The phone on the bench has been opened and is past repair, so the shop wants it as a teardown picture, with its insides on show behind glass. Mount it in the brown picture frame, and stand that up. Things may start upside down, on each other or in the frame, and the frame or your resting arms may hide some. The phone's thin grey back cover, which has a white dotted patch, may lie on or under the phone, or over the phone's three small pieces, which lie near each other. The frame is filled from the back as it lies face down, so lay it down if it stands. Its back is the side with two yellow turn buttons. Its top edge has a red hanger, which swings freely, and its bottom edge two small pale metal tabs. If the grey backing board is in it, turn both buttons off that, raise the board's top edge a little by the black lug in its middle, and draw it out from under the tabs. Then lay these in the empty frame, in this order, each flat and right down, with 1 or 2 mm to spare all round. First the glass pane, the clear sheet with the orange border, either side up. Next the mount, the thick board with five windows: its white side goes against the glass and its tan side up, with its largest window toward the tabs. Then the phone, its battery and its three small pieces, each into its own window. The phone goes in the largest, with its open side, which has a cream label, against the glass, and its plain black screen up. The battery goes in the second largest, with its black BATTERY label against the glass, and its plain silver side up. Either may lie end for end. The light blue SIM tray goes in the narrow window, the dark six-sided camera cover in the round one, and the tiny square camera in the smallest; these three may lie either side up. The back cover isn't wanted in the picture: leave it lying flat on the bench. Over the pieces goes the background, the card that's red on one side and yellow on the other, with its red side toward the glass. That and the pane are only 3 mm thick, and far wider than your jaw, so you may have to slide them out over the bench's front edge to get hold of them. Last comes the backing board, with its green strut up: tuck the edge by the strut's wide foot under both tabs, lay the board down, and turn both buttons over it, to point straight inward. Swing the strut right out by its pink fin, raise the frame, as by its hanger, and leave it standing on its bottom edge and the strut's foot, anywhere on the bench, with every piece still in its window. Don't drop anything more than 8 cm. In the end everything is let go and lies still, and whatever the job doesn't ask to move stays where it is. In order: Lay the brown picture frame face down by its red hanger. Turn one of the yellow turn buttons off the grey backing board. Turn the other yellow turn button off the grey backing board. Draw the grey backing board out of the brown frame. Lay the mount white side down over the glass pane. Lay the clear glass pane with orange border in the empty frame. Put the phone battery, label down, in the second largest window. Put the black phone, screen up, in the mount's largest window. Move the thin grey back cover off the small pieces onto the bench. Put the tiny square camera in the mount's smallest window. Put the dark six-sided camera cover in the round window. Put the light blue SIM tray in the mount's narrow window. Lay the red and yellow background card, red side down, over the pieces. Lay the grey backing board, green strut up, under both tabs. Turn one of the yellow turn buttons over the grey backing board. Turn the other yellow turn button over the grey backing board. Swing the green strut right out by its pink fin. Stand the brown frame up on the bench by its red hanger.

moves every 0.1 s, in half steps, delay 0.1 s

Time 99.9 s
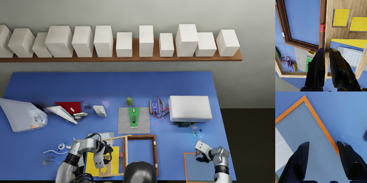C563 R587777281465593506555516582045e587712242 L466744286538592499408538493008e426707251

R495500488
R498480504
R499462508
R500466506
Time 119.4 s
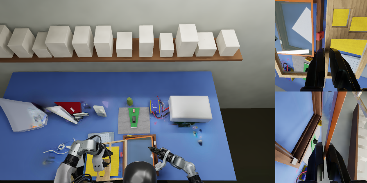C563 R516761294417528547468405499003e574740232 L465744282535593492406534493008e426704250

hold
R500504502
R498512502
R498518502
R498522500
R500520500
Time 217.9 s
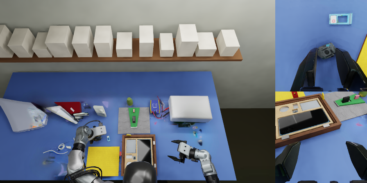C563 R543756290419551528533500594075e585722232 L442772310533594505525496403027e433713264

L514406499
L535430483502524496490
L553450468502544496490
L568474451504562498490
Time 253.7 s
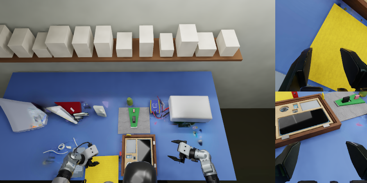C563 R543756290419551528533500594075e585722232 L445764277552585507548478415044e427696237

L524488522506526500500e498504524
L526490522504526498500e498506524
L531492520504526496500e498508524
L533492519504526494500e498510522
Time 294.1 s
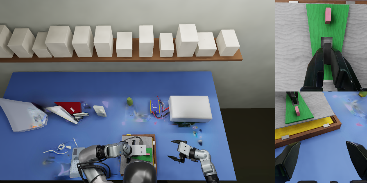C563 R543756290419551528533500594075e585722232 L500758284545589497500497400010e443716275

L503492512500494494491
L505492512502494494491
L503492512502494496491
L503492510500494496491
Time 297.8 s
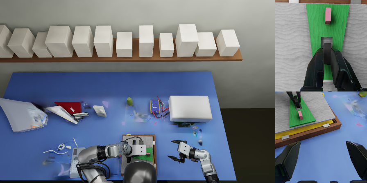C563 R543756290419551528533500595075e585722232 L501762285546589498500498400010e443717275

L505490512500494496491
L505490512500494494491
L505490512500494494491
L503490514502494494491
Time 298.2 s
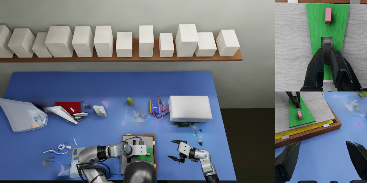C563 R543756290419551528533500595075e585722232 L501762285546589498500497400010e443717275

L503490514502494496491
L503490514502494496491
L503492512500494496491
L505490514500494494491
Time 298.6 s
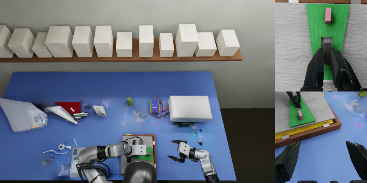C563 R543756290419551528533500595075e585722232 L501762285546589498500498400010e443717275

L505490514500494494491
L505494518503494492491
L504500520505492492491
L504508520504490494491
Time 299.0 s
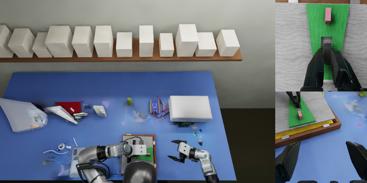C563 R543756290419551528533500595075e585722232 L501762285547588498500498400010e443717274

L503512518502492494491
L503506516502494496491
L503500516502494496491
L503494514502494496491
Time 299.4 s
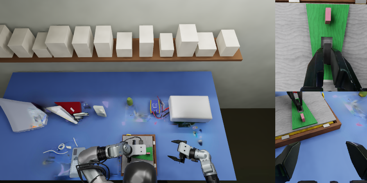C563 R543756290419551528533500595075e585722232 L501765285547588499501498400010e442719274

L503494514502494496491
L501494514502494496491
L501494514500494496491
L501494514500494496491
L501492514502494496491
L501492514502494496491
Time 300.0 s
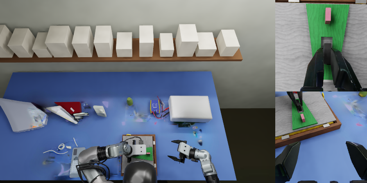C563 R543756290419551528533500595075e585722232 L501765286547588499502498400010e442719274

L501492514502494496491
L503492514502494496491
L503492514502494496491
L501492514500494496491
L503492512500494496491
L503492512500494496491
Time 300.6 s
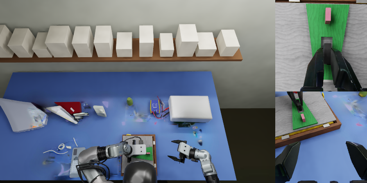C563 R543756290419551528533500595075e585722232 L501765286547588499502498400010e442719274

L503492514502494496491
L503492514502494496491
L503496514502494496507
L501498512502494496500
L501502510500494496500
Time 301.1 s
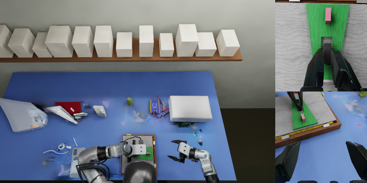C563 R543756290419551528533500595075e585722232 L501765286547588499502498400010e442719274

L503504512502496496500
L503500512502496496500
L503496514502494496500
L501496512500494496500
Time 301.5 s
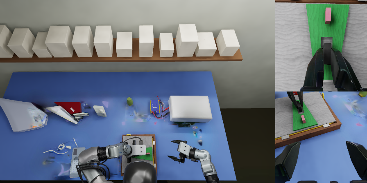C563 R543756290419551528533500595075e585722232 L501766286547588499502498400010e442719273

L501496512500494496500
L501494512500494496500
L501494514502494496500
L501494514502494496500
L501494514502494496500
L501494514502494496500
L501494512500494496500
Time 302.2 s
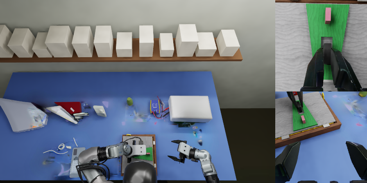C563 R543756290419551528533500595075e585722232 L501766286547588499502498400010e442720273

L501494512
L501496510
L501496510
L501496510
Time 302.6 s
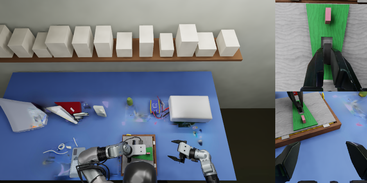C563 R543756290419551528533500595075e585722232 L501766286548588499503497400010e442720273

L501496508
L501496508
L501496508
L501496510
L501496510
L501496508
L501496508
L501496508
L500498506502498500500
L500502504502500502500
L500504502
L500506500502502504500
L502504500
L504504502
L506502502
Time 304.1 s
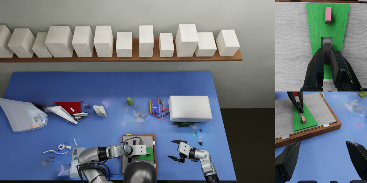C563 R543756290419551528533500595075e585722232 L502767286547588499502498400010e443720274

L508502503
L508502501
L508500501500500498500
L506500500
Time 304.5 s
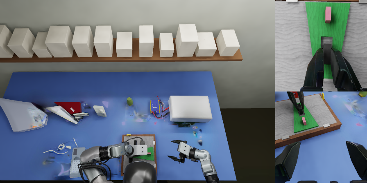C563 R543756290419551528533500595075e585722232 L503767286547588499502498400010e444721274

hold
L502500502498498496500
L502502502499498492500
L500504502499500488500
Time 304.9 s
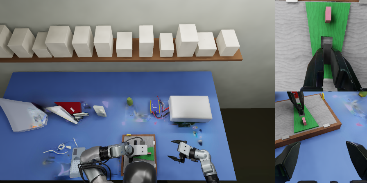C563 R543756290419551528533500595075e585722232 L503768286548588499502498400010e443721274

L500504502501500488500
L502502502503500492500
hold
hold
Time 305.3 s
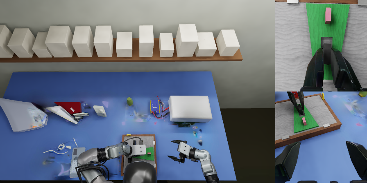C563 R543756290419551528533500595075e585722232 L503768286553585499502497400010e441721272

hold
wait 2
L500502502500500500519
L500502502500500500519
L498502498498500500512
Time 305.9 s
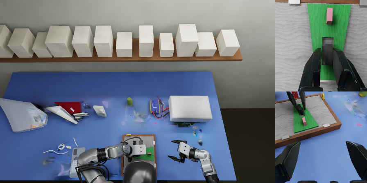C563 R543756290419551528533500595075e585722232 L503768286553585500502499400027e441722272

hold
hold
hold
hold
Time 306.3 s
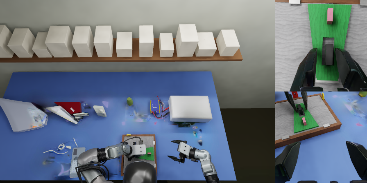C563 R543756290419551528533500595075e585722232 L503768286553585500502499400028e441722272

hold
hold
L500474500
L500450500
L500430498
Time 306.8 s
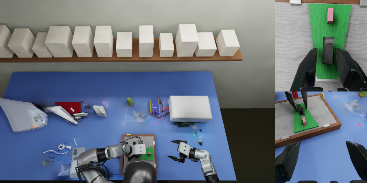C563 R543756290419551528533500595075e585722232 L503765287553585500503499400028e441720272

L500428496
L500454496
L500478496
L500496496
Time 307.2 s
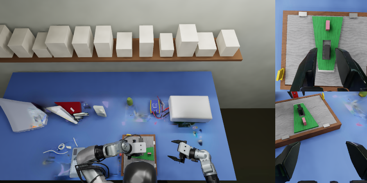C563 R543756290419551528533500595075e585722232 L503756286553585499502498400028e442716274

hold
hold
hold
hold
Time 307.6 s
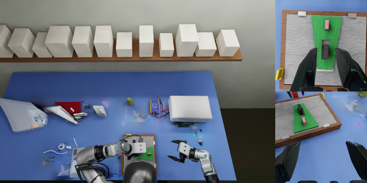C563 R543756290419551528533500595075e585722232 L503756286553585499503498400028e442715274

hold
L479502537503508510500
L456508573506514521500
L436516607510516527500
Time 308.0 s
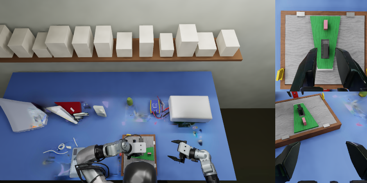C563 R543756290419551528533500595075e585722232 L501755290549587498498499400028e442713275

L429524611508518531500
L432528603508518529500
L432530597508518529500
L455522563505512518500
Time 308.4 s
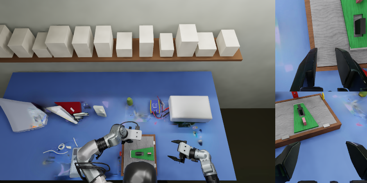C563 R543756290419551528533500595075e585722232 L491759308536593497487501401028e444709277

L473510534503506510500
L489502509
L498498504
L498498504
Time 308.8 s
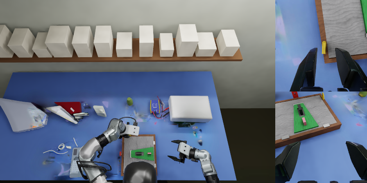C563 R543756290419551528533500595075e585722232 L488760311532595496484501401028e446709278

L498498504
L498498504
L498498504
L498498504
L498498504
L498498504
L498498506
L498498504
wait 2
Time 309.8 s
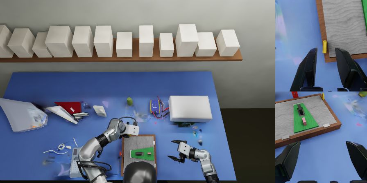C563 R543756290419551528533500595075e585722232 L488760312531595497484502401028e446710278

hold
L502514502500496500500
L506528502500492500500
L506536502498492500500
L502536502498492502500
L500532502
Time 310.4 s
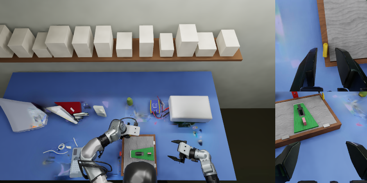C563 R543756290419551528533500595075e585722232 L489765312531595497488501401028e447712278

L500530500
L498520500
L498512500
L498506500500500500494
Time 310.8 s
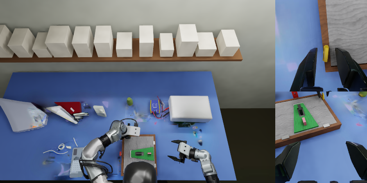C563 R543756290419551528533500595075e585722232 L489768312531595498489501401028e448713278

L498504498498500500494
L500504498498500500488
L500504498498500500488
L500504498500500500490
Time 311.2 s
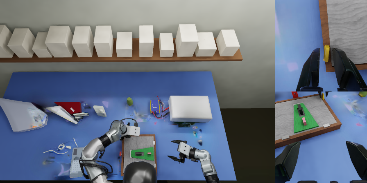C563 R543756290419551528533500595075e585722232 L489768312531595498489502401013e448713278

L500504498500500500493
L498504498500500500494
L498504500498500500495
L498504500
